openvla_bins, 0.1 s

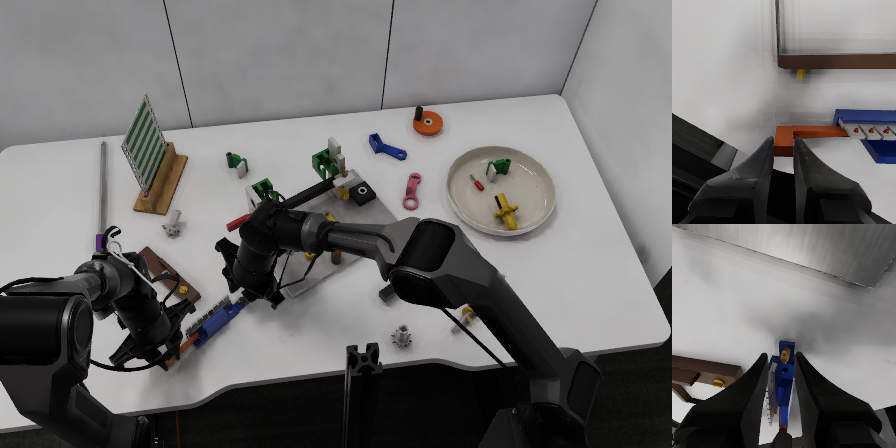R -159 116 1139, -28 53 81, 70 68 -20, 23. L -270 213 1066, 11 67 73, 69 -58 43, 16. Camera 1039, 0 -57 -82

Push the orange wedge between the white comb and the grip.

128 129 129 128 128 128 56 128 128 129 128 128 128 0
